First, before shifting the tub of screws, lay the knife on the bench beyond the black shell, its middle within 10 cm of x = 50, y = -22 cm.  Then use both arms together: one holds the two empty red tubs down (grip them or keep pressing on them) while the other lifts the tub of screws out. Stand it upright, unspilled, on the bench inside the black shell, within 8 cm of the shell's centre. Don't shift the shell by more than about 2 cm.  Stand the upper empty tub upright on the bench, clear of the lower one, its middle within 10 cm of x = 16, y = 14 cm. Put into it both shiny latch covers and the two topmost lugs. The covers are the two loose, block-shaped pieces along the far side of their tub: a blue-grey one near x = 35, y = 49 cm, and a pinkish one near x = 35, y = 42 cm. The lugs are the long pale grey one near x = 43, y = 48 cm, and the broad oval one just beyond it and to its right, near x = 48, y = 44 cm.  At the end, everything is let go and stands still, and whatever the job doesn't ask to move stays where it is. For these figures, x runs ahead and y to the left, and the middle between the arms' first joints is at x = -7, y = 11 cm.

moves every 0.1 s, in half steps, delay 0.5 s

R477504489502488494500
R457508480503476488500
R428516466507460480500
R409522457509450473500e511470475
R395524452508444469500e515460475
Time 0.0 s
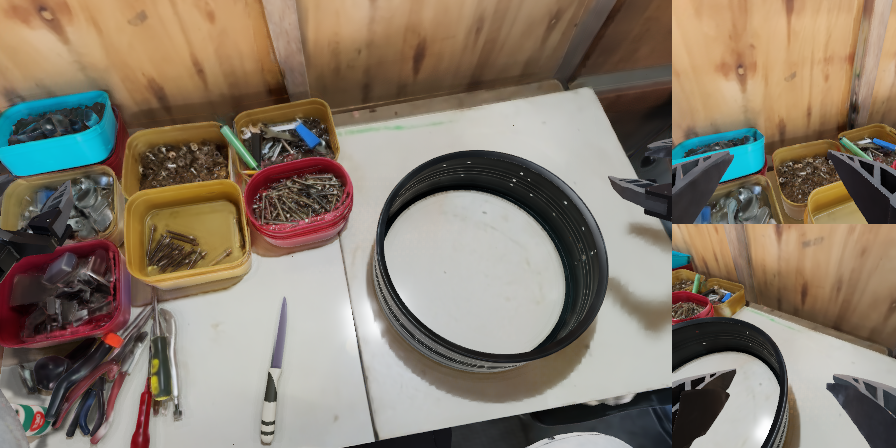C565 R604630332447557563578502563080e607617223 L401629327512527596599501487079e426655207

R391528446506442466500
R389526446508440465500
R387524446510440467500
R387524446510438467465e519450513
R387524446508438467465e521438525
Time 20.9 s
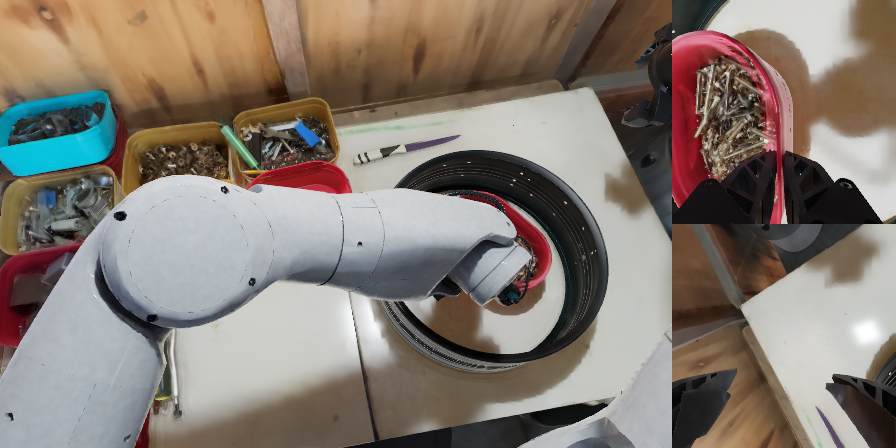C565 R617634370508590542467542415079e574544281 L558675311528593526430538439002e472576280

L500502496498500500516
L498504494e494512502
L498504494e494512502
L500504494
L498502496
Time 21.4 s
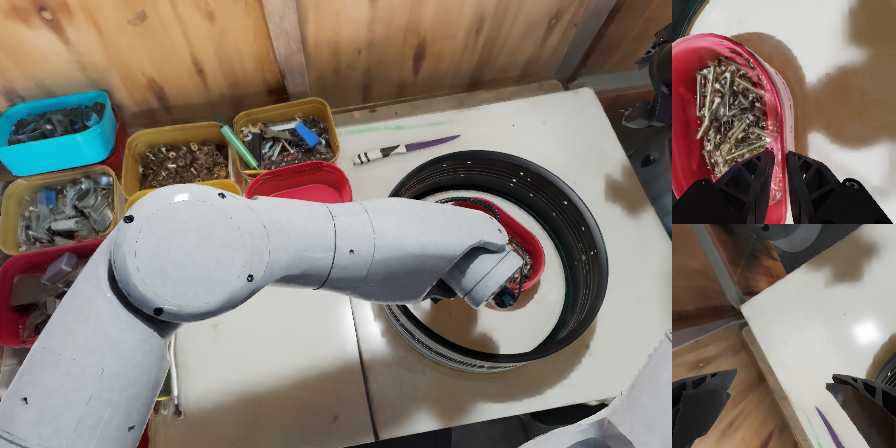C565 R617634369508590542467542415079e574544281 L558680312528592526431538439014e470584281

hold
hold
hold
hold
hold
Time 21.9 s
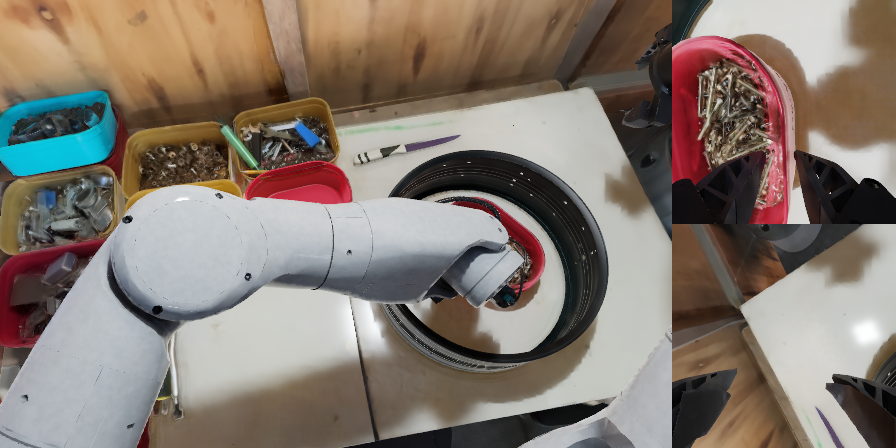C565 R617634369508591542467542415079e574544281 L559680311528593525431538438023e470585282

hold
L494478494
L485456489
L487422489
L489400489e462458508
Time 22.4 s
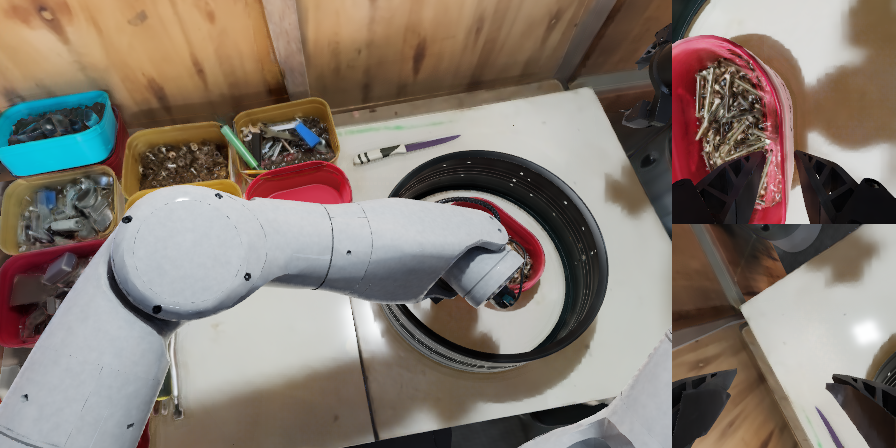C565 R617634369508591542467542415079e574544281 L558680311528593525431537438023e470585282

L474390499502490498500e450460509
L458392506500478498500
L429432514498466500500
L407472521498454500500
L393498520496450500500
L397502516496450500500
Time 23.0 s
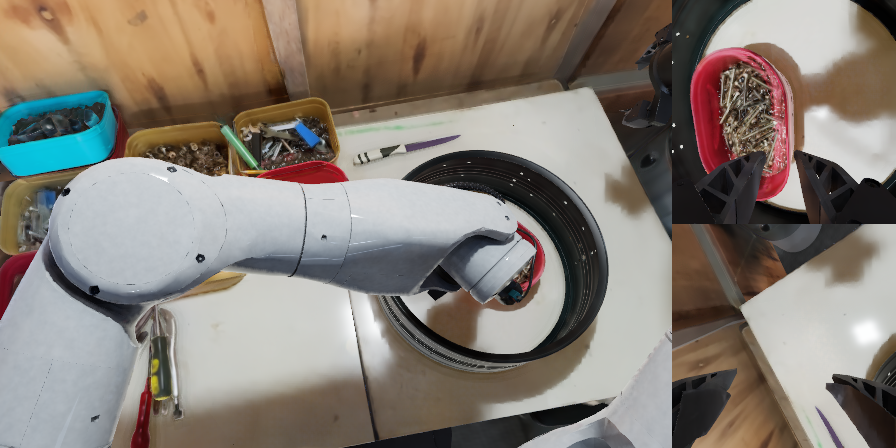C565 R617634369508591542467542415079e574544281 L554665309527593525432537437023e462577283

L397502518496450500500
L382496531500448504500
L372496537500444506500e466418470
L378498533500446506500e468436472
L384510535500450504500
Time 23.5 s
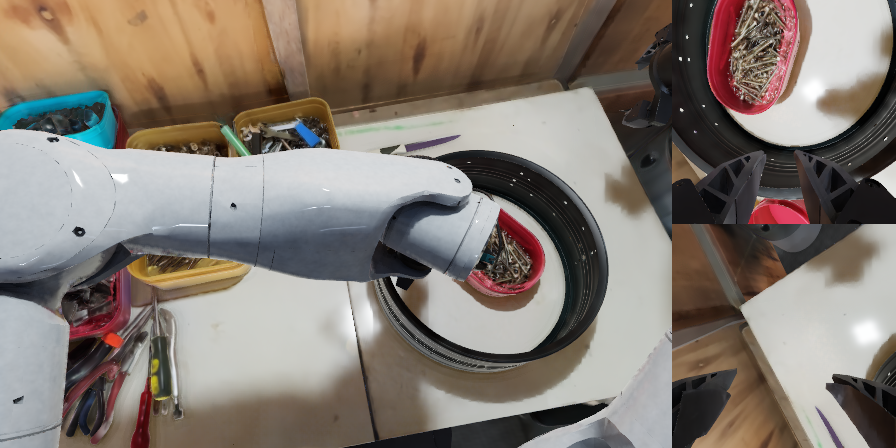C565 R617634369508591542467542415079e574544281 L533654313516594531459535416023e447571285

L384522537498450502500
L416556533496464502500e484512503
L446580535498478502500e513524511
L469576528500490502500
L483562521
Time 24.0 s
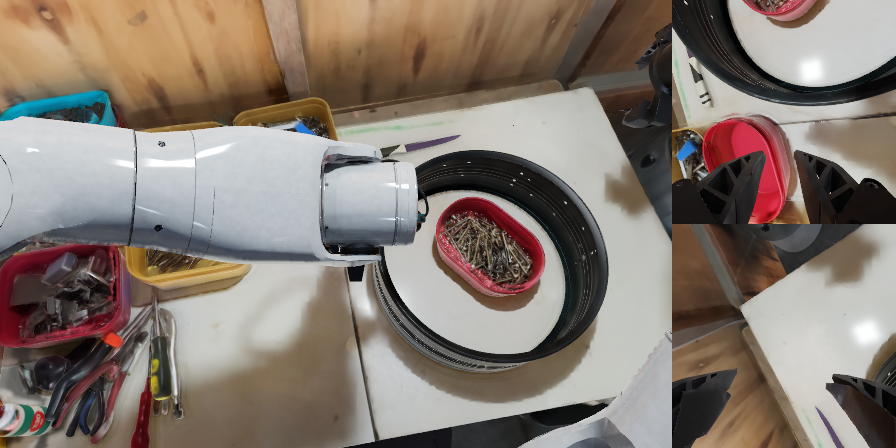C565 R617634369508591542467542415079e574544281 L506654319501595532502532405023e439556280

L497532510e520506505
L498512502e518492499
L496498504
L496500502
hold
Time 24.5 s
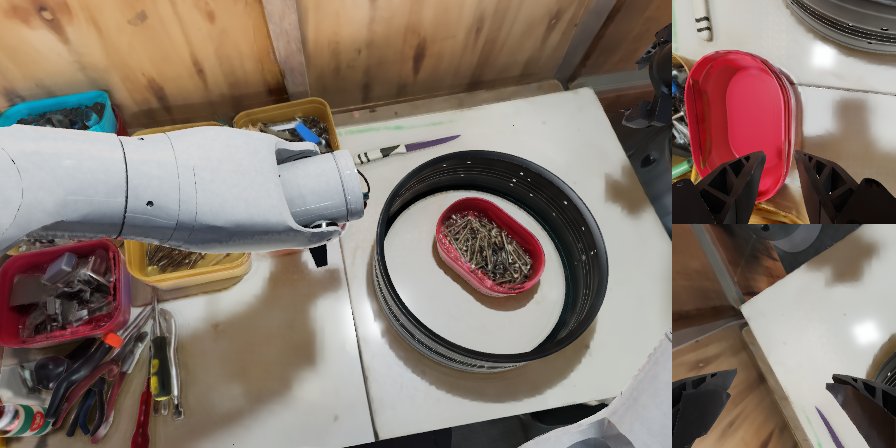C565 R617634369508591542467542415079e574544281 L490668327493595530523531408023e435560281

hold
L498504502
L498510504
L498510504e528484494
L498512504e536476494
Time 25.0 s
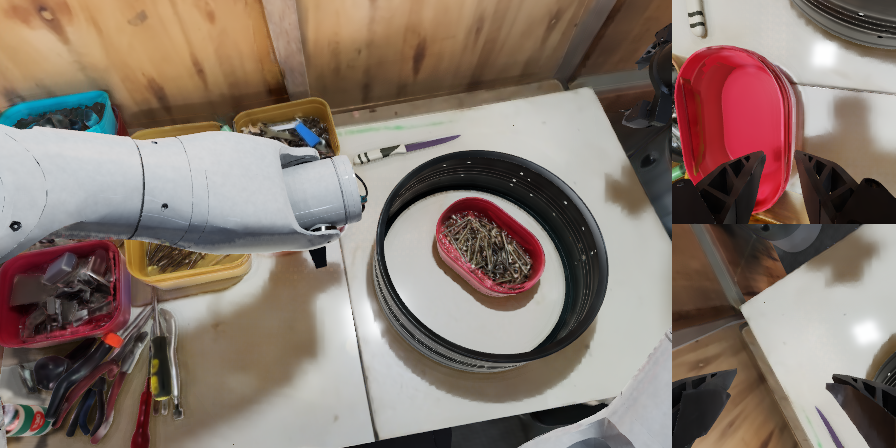C565 R617634369508591542467542415079e574544281 L490671328493595530523531408023e438561281

L491508511
L492508508
L496510504
L498512504e526492497
L498512504e530488494
L494508508
L494510506
